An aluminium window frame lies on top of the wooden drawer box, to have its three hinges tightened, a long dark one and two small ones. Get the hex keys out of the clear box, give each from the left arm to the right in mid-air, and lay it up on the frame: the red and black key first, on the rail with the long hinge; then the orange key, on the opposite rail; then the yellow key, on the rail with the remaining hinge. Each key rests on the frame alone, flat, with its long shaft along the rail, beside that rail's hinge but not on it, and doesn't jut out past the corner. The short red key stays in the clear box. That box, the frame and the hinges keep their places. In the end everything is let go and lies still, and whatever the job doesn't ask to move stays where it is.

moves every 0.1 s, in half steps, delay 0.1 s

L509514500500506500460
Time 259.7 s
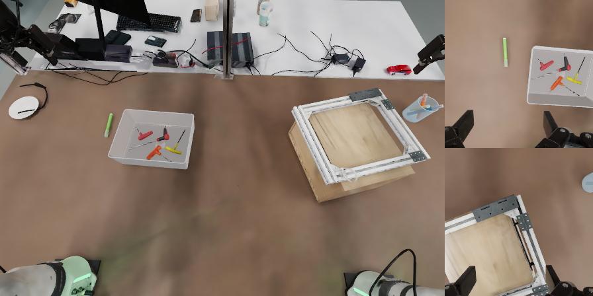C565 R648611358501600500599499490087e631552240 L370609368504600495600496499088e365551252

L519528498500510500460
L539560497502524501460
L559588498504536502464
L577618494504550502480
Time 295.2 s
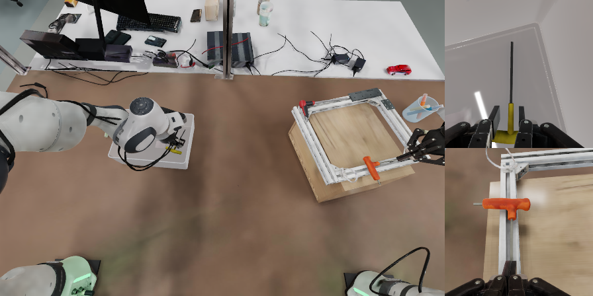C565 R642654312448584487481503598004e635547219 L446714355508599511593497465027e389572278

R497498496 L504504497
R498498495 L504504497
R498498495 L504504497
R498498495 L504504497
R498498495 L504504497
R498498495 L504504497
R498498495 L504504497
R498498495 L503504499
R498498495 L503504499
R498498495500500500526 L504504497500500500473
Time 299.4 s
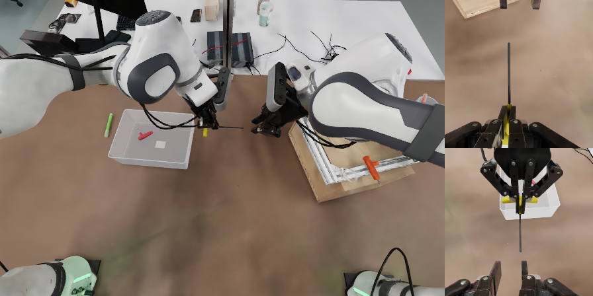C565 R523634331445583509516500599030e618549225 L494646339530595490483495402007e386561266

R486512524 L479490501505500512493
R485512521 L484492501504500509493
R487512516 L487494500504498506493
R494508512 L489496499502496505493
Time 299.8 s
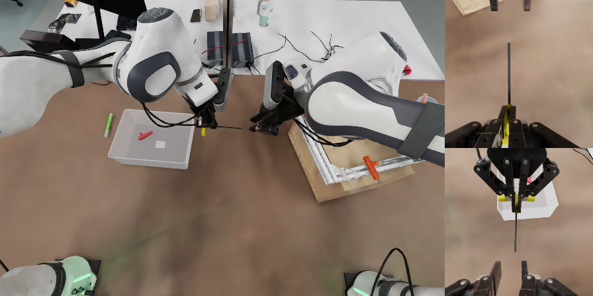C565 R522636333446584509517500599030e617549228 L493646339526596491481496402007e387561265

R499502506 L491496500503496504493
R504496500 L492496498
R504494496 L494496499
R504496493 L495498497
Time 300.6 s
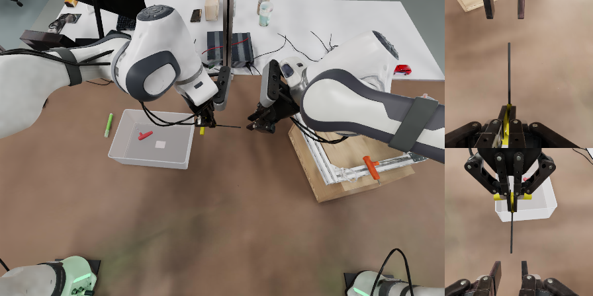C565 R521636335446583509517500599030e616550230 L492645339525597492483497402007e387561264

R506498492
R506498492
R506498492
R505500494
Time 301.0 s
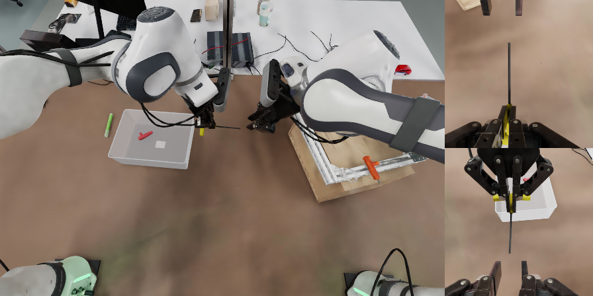C565 R521636334446583509517500599030e616550230 L492645338524597492483496402007e387561264

R505502494
R504502497
hold
hold
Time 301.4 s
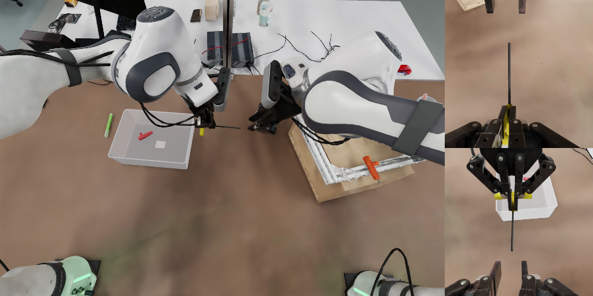C565 R521636334446584509517500599030e617550229 L492645339524597492483497402007e387561264

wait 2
R490504502
R479508503
R454518506
R432528510
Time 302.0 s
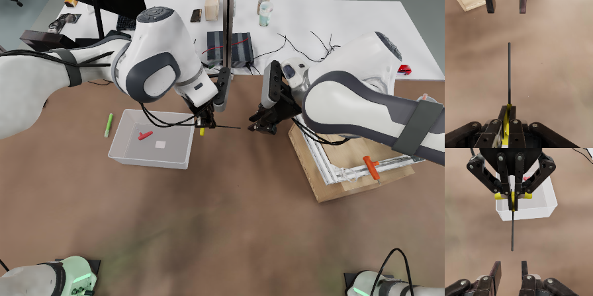C565 R521636333446584509517500599030e616550229 L492645339525597493483497402007e387561264

R422538517
R418546526502500505500
R431544530502500505500
R446540531
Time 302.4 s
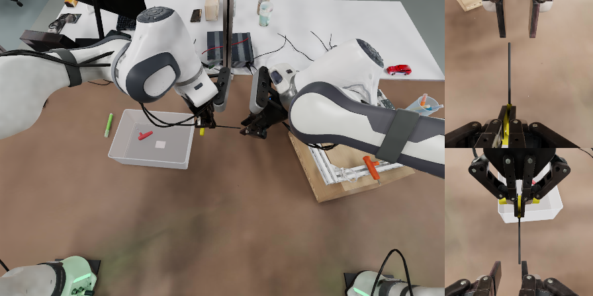C565 R515640332447584509517500599030e615551232 L492645339525597493483497402007e387561264

R459526528
R467514526
R469508522
R471506521
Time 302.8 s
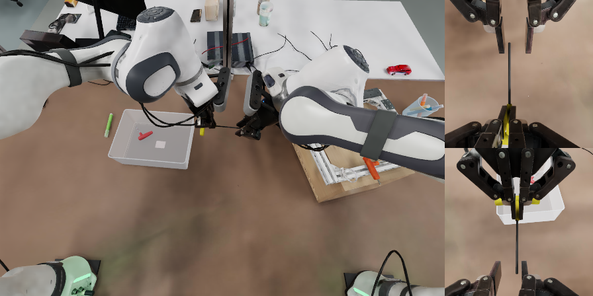C565 R512643333446584508517501599030e613552236 L492645339525597493483497402007e387561264

R472506520
R476508517
R482510513
R489506508
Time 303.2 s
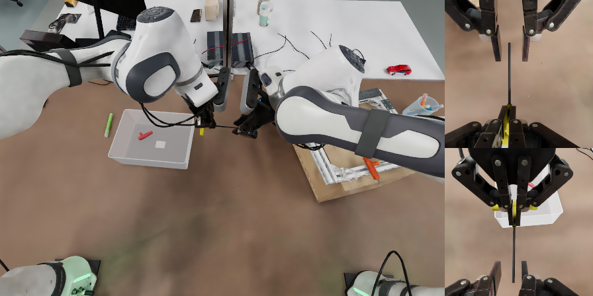C565 R510643335445583509517500599030e612553237 L492645339525597493483497402007e387561264

R496502503
hold
R504494497
R504496496
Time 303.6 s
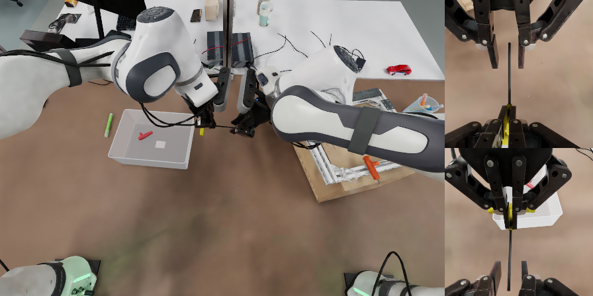C565 R508644336445583509517500599030e611554239 L492645339525597493483497402007e387561264

R504496496
R505498494
R505498494
R506498496
R506498496
R506498496
R506498496500500500470 L500502500
R506498496500500500470
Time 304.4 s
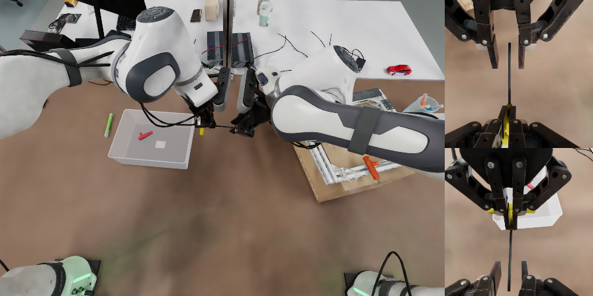C565 R508644336445583509517500599029e611554239 L492645339525597493483497402007e387561264

R506498496500500500471
R507500495500500500486
R506500496
R506500496
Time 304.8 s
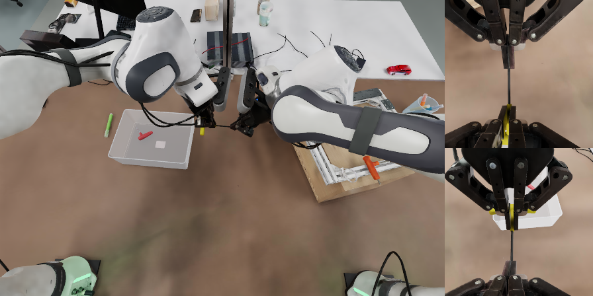C565 R508644336445583510517500599003e612554239 L492645339525597493483497402007e387561264

R505500498
R505500498
L497502501498500499520
L497502501498500499520
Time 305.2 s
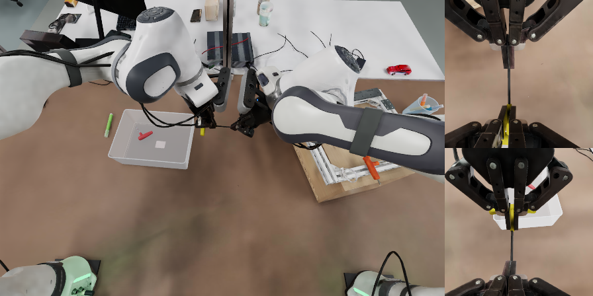C565 R508644336445583510517500599003e612553238 L492645339525597493483497402007e387561264

L497502501498500499520
L499500502500500500510
R493498501 L505484498
R489498499 L506470496
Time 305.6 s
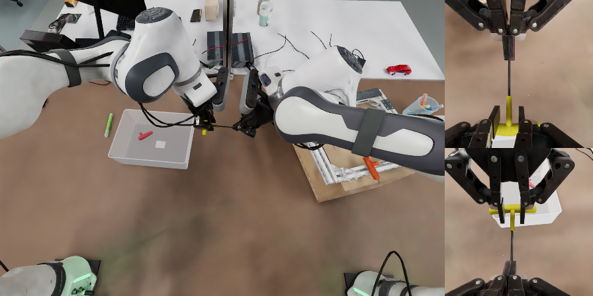C565 R510644336446583510518500598003e612553238 L491646339525597492483497401027e386561264

R489498499 L499438497
R491498500 L491410495
R507496499502502501497 L446402495
R524496501502506501497 L403406496
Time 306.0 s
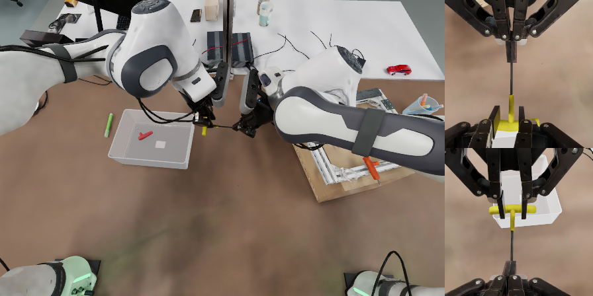C565 R510644335445583510518500598003e612553238 L491640340525597493484497401027e385560263

R565496499502514501497 L379424495
R606498499503522499497 L371444493
R651498498503530499497 L395464487
R678496493504536497497 L421478483
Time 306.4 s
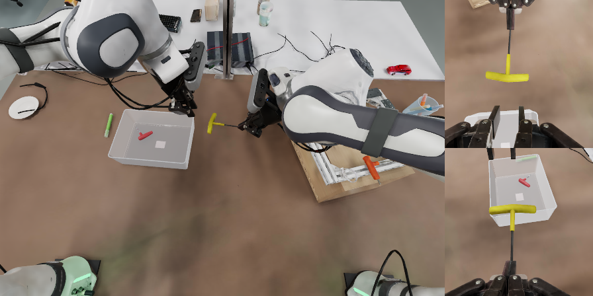C565 R517644336445582513524501597003e614551233 L475628342526596492484496401027e380555256

R691494489504538497497 L456488480
R695494486504540497497 L478492482
R692494483504540497497 L490494484
R690494484504540497497 L493492487
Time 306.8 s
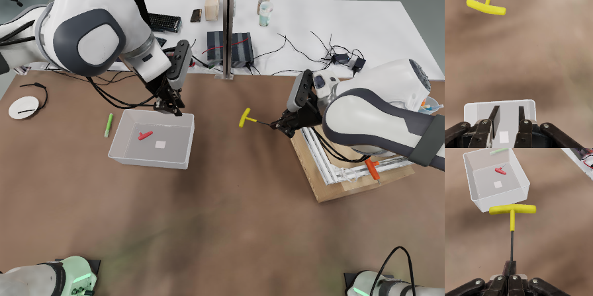C565 R547643336449583525545501589003e621548218 L468627341525597493484497401027e378552251

R687494485503538499497 L495492488
R683492487503540499497 L496490489
R681490488502540501497 L494490490
R679490487502540501497 L495492493
